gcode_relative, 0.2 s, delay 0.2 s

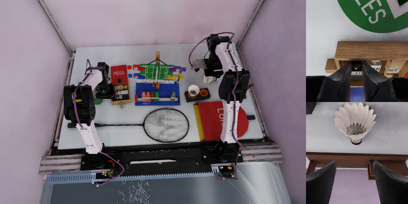R 465 -346 89, 2 -8 -100, 100 5 1, 62. L 358 258 35, 1 4 -100, 99 11 2, 16. Camera -184 38 978, 47 -1 -88, -4 -100 -2

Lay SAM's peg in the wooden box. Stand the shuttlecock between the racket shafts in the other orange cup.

T1 G91 G1 X-0.3 Y0.0 Z0.5
T2 G91 G1 X0.0 Y0.0 Z0.0 A0.0 B0.0 C0.0 S0.0
